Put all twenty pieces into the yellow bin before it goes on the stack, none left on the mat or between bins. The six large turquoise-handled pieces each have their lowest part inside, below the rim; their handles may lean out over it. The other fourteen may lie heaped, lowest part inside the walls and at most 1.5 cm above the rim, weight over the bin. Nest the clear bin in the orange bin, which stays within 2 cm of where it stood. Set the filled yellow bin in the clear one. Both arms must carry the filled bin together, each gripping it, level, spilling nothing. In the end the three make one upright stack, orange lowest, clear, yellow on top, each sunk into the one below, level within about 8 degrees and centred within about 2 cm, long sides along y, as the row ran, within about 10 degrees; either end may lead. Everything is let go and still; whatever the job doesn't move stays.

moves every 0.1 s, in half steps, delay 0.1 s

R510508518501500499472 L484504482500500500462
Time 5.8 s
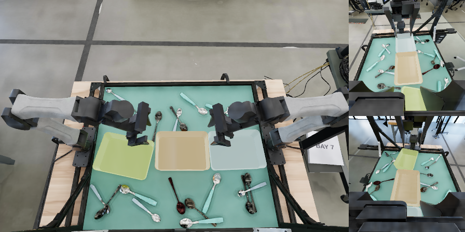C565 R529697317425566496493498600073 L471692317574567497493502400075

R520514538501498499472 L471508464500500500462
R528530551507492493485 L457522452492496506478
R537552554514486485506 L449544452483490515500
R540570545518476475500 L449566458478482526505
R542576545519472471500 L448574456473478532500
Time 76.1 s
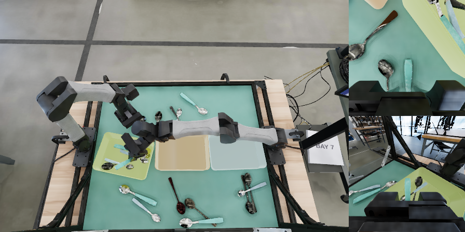C565 R442741303430548448441501581012 L431755365514598484421501438045

hold
R500494497
R500494497
R500494497
R500494497
R500494497
R500494497
R500494497
R500494497
R500492497
R500494497
R500494497
R500494497
R500494497
R500494497
R500494497
R500494497
R500494497500500500534 L500502500500500500460
R500494500500500500534 L500504500500500500460
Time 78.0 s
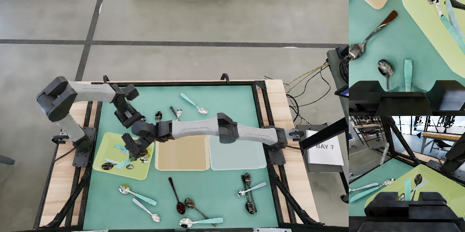C565 R442743304430549448441502581016 L431755365514598484421501438029

R511468494500500500529 L500504500500500500471
R524444487500500500508 L501504501501500499489
R533420482 L501502501501500499489
R540406472500504500500 L500504500500500500489
R547406462499506499500
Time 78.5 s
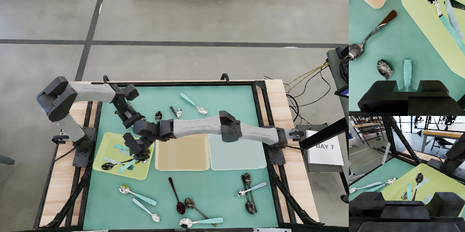C565 R447738303431551448441503581046 L431755364514598484421501438012

R558430456498508493500 L501474496
R564456456498508487500 L502446489
R565480460498512482500 L509424481
R565488465499514480500 L531406488510500490490
R568490465499516480500 L543402486514500485490
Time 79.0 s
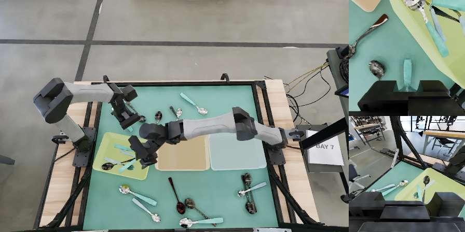C565 R458728294434555449444508582046 L428749359509598480421495439012

R571488465499516480500 L539404476512498487490
R571486465502516480500 L532430486510496490490
R571488465502518480500 L528452502510494490490
R571492465504518481500 L523468511508496491490
R573496467504520481500 L519472509507498493490
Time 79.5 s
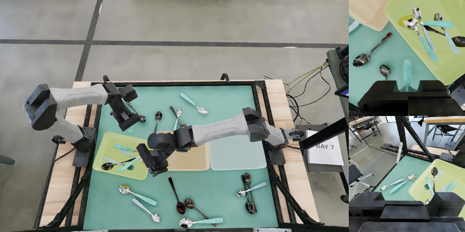C565 R471727286438563454450514586046 L430741355511598482421497439012

R574496468504520481500 L520472511507498493490
R573498469505522480500 L520472511507498493490
R571496471505522483500 L517476511507500493490
R571496471507522484500 L510484507505500494490
R573498472508522486500 L503492503
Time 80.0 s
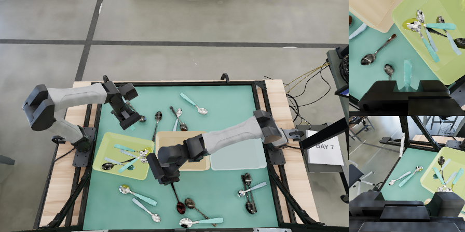C565 R484727277442571460460517590046 L433738356514598485422502438012

R573498472510522487500
R573498472510524490500
R573498475510524490500
R571498477510524493500
R571500477511524494500
